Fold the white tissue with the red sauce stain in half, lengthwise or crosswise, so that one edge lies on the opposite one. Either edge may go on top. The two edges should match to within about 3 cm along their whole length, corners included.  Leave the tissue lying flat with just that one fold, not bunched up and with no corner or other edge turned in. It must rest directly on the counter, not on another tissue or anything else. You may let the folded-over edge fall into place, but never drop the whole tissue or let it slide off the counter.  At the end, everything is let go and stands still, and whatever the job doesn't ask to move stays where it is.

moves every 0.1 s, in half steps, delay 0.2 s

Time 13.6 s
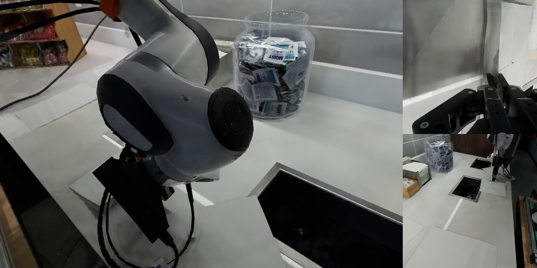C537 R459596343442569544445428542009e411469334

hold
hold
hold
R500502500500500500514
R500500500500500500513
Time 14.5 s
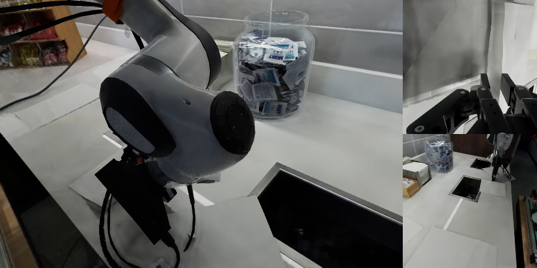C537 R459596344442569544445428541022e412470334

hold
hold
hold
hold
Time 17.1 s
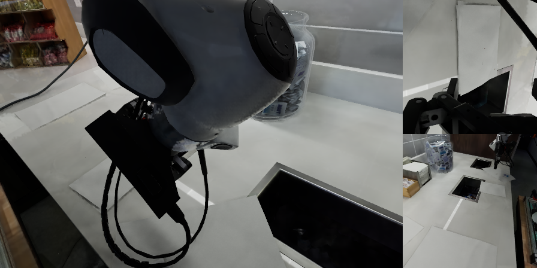C537 R466574339442569544445427541088e407464328

R491498499
R491498499
R491498499
R491498499
R492498502
R492498502
R493498503
R494496501
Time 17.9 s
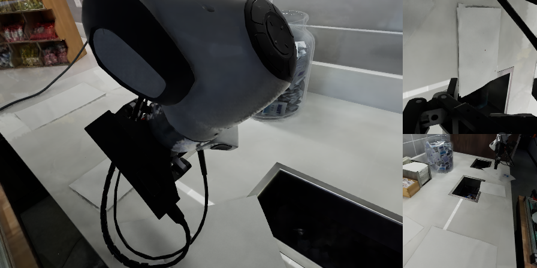C537 R466574339442569543445427542088e407464328

R497496501
R497496501
hold
hold
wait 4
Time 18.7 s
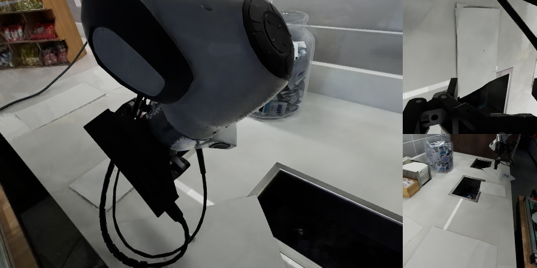C537 R465574339441569543445427541088e406464328

hold
R501502498
R502504497
R504504498
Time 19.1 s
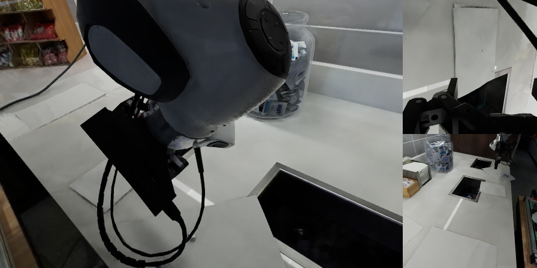C537 R465573339441568543445427541088e405463327

R504504498
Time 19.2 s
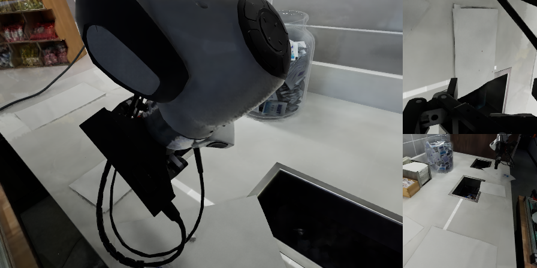C537 R465573339441568543445427541088e405463327

done
